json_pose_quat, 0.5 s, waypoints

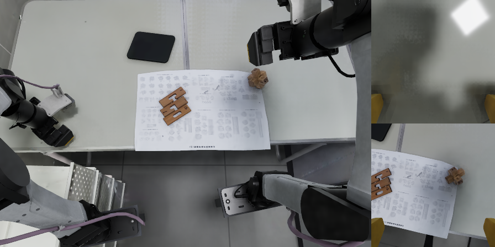R 270 -256 301, 46 3 -89, 2 -100 -2, 94. L 309 327 16, 6 -8 -100, -77 -63 0, 94. Camera 5 1 696, 33 -9 -94, -19 -98 2
{"right": {"position": [0.270, -0.256, 0.301], "rotation": [0.014, -0.971, -0.009, -0.237], "gripper": 0.094}, "left": {"position": [0.309, 0.327, 0.016], "rotation": [0.022, 0.903, -0.428, 0.044], "gripper": 0.094}}

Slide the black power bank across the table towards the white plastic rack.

{"right": {"position": [0.270, -0.255, 0.301]}, "left": {"position": [0.377, 0.232, 0.051], "rotation": [0.014, 0.917, -0.383, 0.111]}}
